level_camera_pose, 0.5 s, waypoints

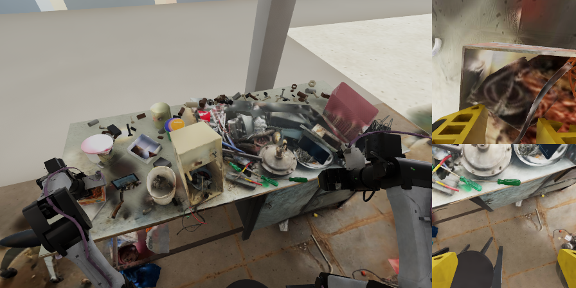R 405 554 348, -1 88 47, 100 -1 4, 94. L -550 812 459, -8 90 42, 42 42 -81, 36. Camera 856, 2 74 67, 100 -2 0
R601639337499588547600499504094 L362703365492590542542542419036

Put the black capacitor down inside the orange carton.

R597644344498591541600504495094 L368687365493590544549542423035
